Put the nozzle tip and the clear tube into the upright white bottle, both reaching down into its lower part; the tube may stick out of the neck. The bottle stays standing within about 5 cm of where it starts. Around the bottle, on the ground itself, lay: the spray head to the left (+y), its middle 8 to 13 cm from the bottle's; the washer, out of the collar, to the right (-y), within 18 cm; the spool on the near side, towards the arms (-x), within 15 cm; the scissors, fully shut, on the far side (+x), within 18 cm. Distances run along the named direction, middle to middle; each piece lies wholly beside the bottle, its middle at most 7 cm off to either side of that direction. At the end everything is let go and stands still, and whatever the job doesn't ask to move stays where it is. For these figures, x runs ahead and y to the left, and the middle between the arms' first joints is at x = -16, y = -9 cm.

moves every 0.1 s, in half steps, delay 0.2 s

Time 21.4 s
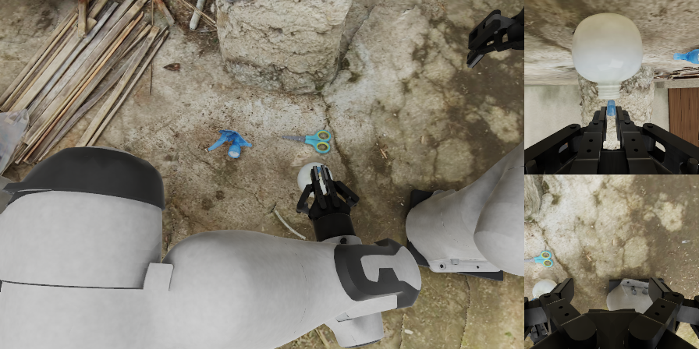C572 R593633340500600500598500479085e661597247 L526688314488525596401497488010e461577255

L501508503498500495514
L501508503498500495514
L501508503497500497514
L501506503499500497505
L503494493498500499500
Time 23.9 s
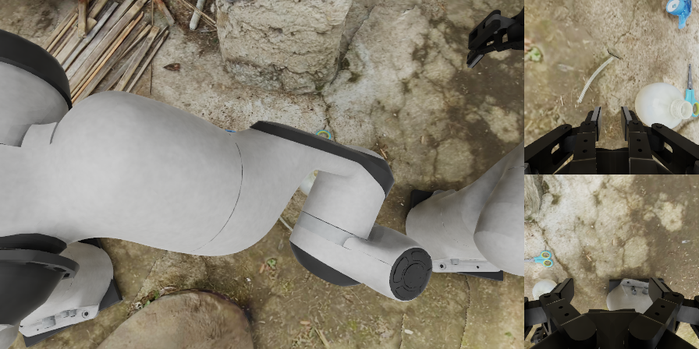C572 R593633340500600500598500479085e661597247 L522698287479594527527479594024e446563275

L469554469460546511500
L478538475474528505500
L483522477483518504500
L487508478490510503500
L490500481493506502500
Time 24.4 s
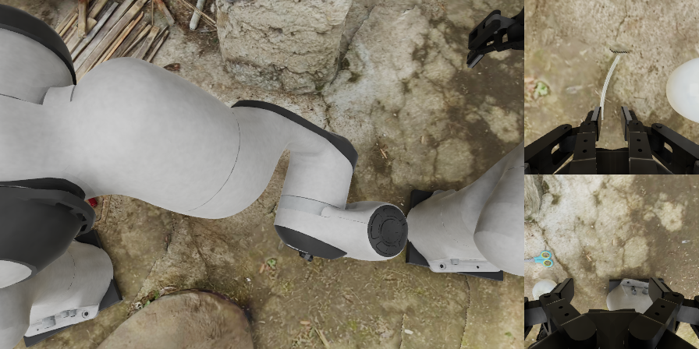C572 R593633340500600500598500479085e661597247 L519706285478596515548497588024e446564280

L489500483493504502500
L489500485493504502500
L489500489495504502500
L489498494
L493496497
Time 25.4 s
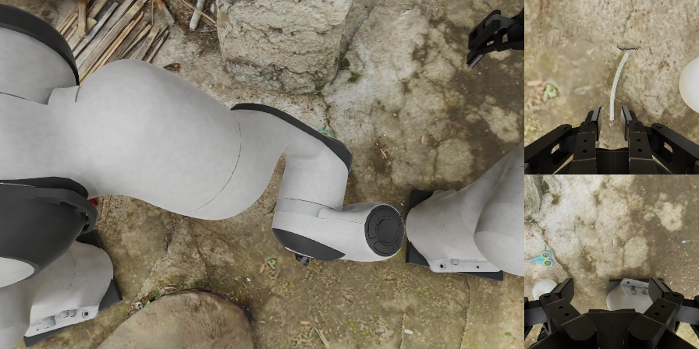C572 R593633340500600500598500479085e661597247 L518706283478597512551501586024e446564280

hold
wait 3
L498510499
L497518501
L497526503
L496534505
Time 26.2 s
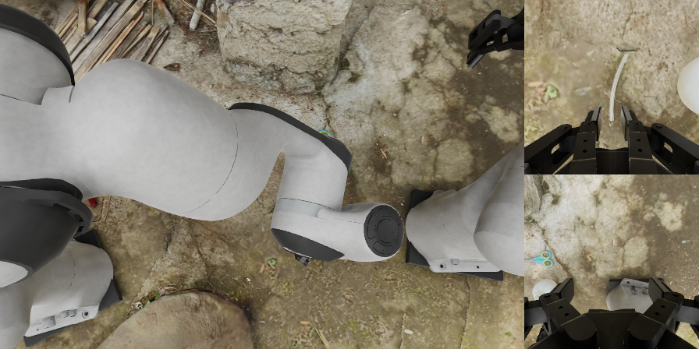C572 R593633340500600500598500479085e661597247 L517706283478597513551501586024e446564280

L499536508
L501534509e515522527
L505528508e513520528
L507522509
L510518508
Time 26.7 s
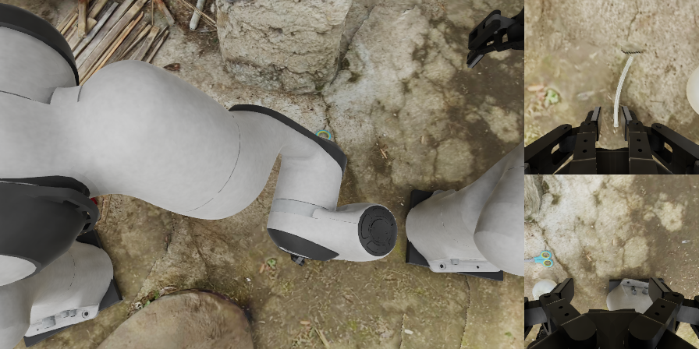C572 R593633340500600500598500479085e661597247 L515709283477597512551502586024e446565281

L511516506
L511514504
L510514502
L510510502501498498476
L510506502501498498476
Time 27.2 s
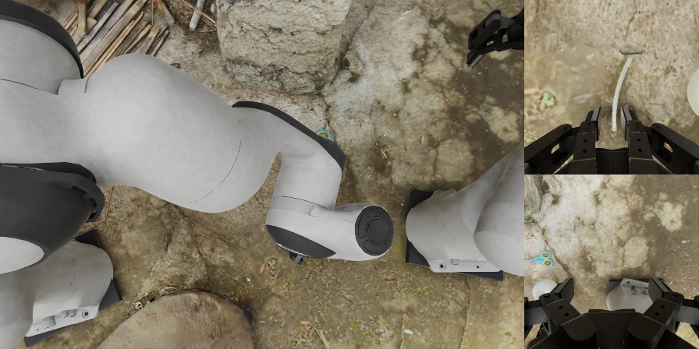C572 R593633340500600500598500479085e661597247 L516711283477597513551501586024e447566283

L507502503500498500480
L503500503500500500489
hold
Le496502509
L498488499e491496507
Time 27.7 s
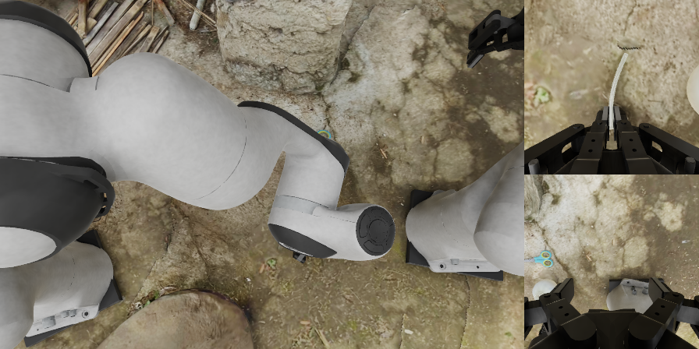C572 R593633340500600500598500479085e661597247 L517712283478597512550500587005e447567284

L496480500
L495464502
L492452504
L490446503
L489442502
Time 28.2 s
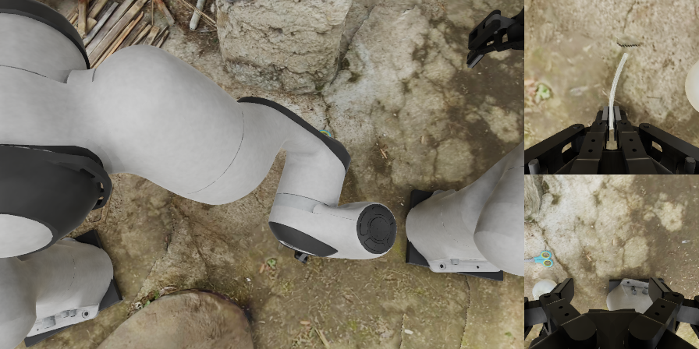C572 R593633340500600500598500479085e661597247 L518709283479597512550500586005e446566285

L485454501
L481466499e477480493
L480476497e482486497
L479484499
L478488500
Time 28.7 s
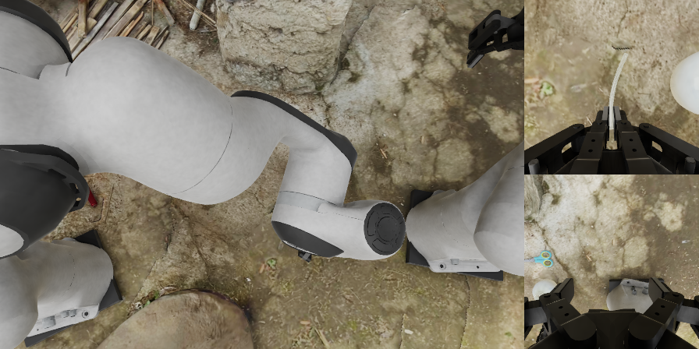C572 R593633340500600500598500479085e661597247 L519704283480597513550499587005e444564285

L479490499
L482490497
L486490497
L490490498
L494492500
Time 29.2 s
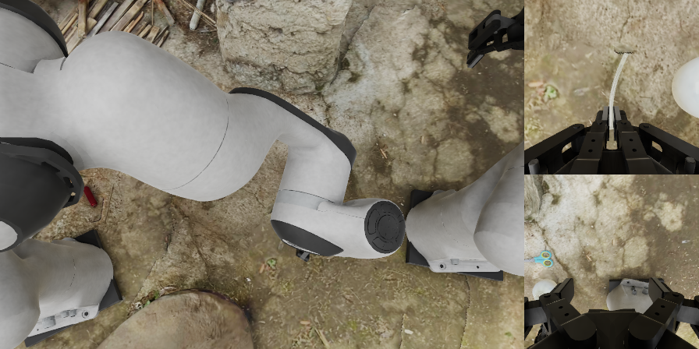C572 R593633340500600500598500479085e661597247 L517704284478597513550500586005e443564285

L498496499
hold
hold
L502504501
L502504501
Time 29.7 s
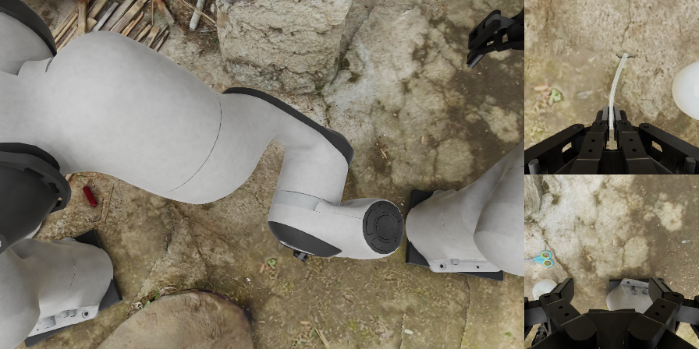C572 R593633340500600500598500479085e661597247 L516702284478597513550500586005e441562283

L502504501
L503504499
L503504499
L503504499
L503504499
L503490503507490498496
L504476508513478494496
L506448519531452486496
L508424529546430479496
L508408541562414472496
L510400548571406465496
L510402553574402455496
L509408557575400447496
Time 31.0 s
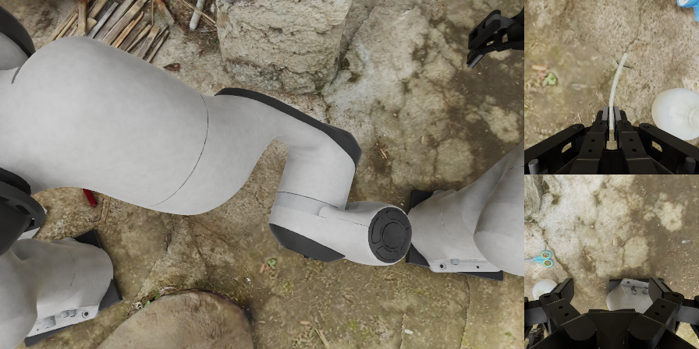C572 R593633340500600500598500479085e661597247 L518693288480595526510476597005e438559278

L508416559573402437496
L507420560570404432496
L509426561569408425496
L509426561566412420496
L512428558565416413496
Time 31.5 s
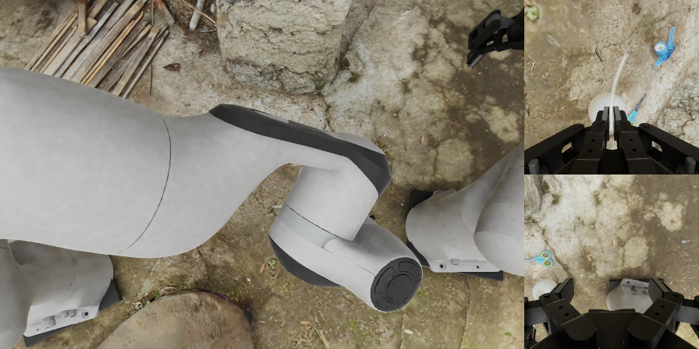C572 R593633340500600500598500479085e661597247 L520679298485583554443449564005e434555270

L513430556564420409496
L513434556561426401496
L516438555560432396496
L515450552556440395496
L514458548554446396496
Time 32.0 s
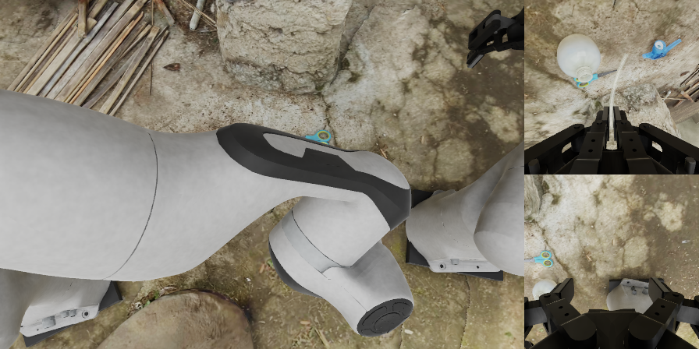C572 R593633340500600500598500479085e661597247 L522668309492562578401485502005e434554267

L514480537544460412496
L517500530535472430496
L517520517524484453496
L515530510517494472496
L518522504511498483496
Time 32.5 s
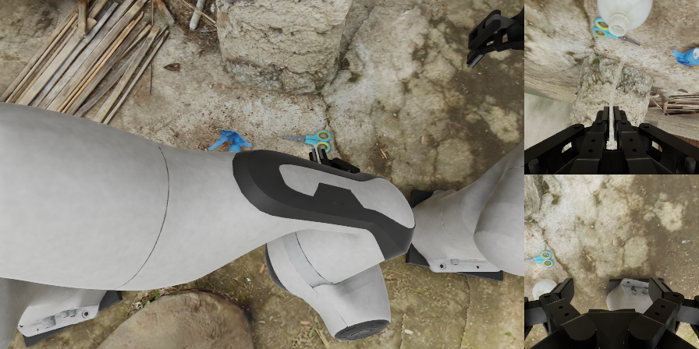C572 R593633340500600500598500479085e661597247 L522665316496548588406528480005e435555267

L518510503509502488496
L521498501508502490496
L521490501508502490496
L521490501508502490496
L521490501508504490496
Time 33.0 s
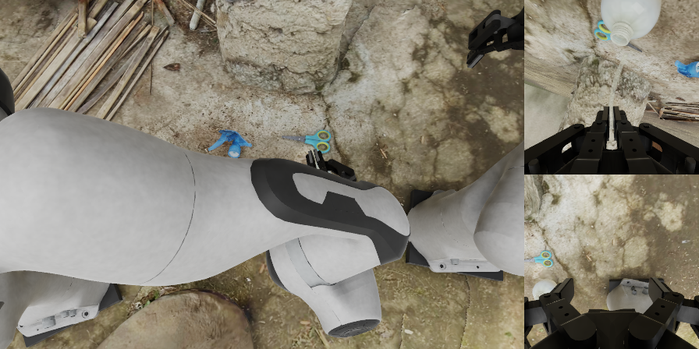C572 R593633340500600500598500479085e661597247 L521669316496547588408532478005e438557267

L519492501507502492496
L513496500506502496496
L508500501
L504502501
hold
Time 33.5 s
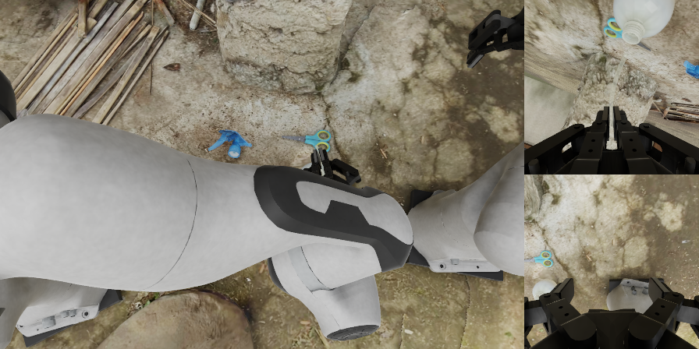C572 R593633340500600500598500479085e661597247 L524668316499544590409536481005e439557267

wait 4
L500504500
L500508500
L501518498499500504496
L501528498
L501536498498500506496
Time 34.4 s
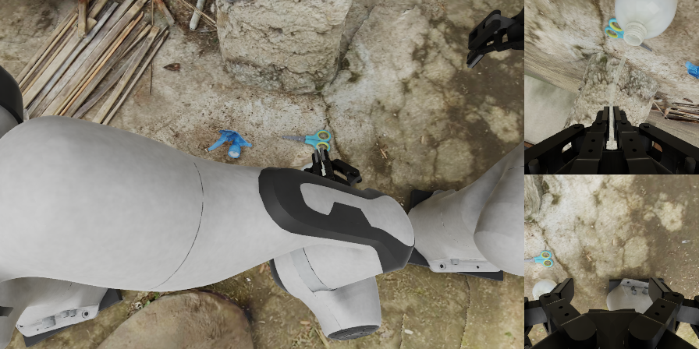C572 R593633340500600500598500479085e661597247 L524669316498544590409536481005e440558267

L503542497
L503544497500502504496
L505546498
L504550495499500502496
L503554493
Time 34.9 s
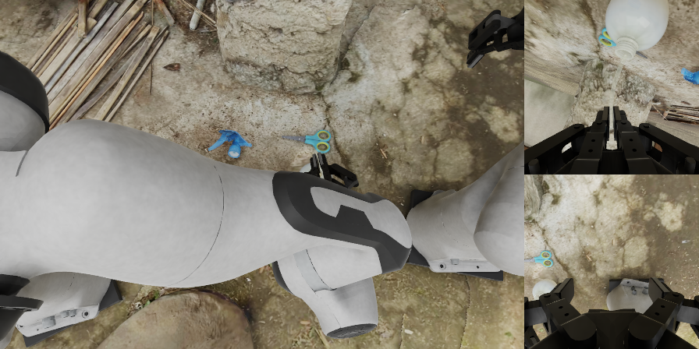C572 R593633340500600500598500479085e661597247 L524676316498544590407533481005e444560268

L506554489
L509554488
L510544491
L509536493
L508520496
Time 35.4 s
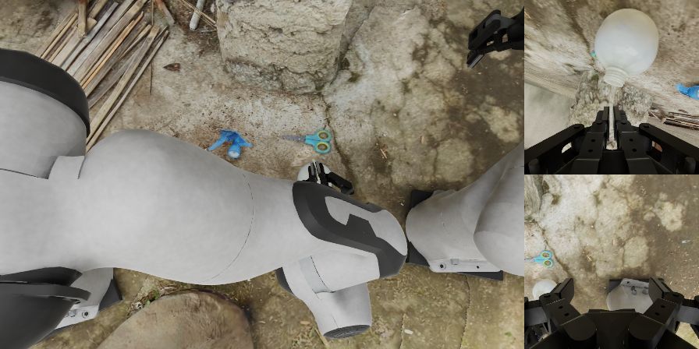C572 R593633340500600500598500479085e661597247 L524685314497545589407532481005e449565269

L507510498
L504502500
hold
hold
hold
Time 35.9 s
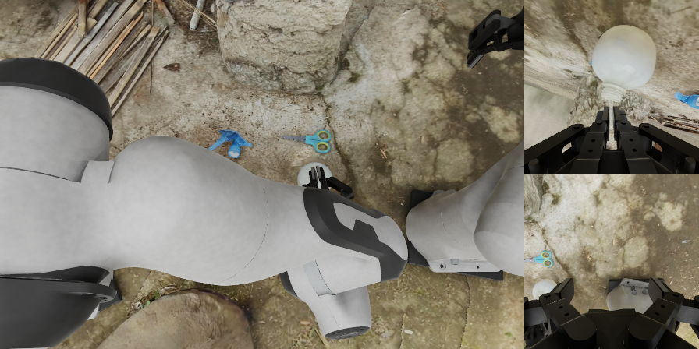C572 R593633340500600500598500479085e661597247 L525688314497545589407532481005e452567269

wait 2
L500498500500500500519
L500498500499500502519
L500498500499500502518
L500500500499500502509
L497490490
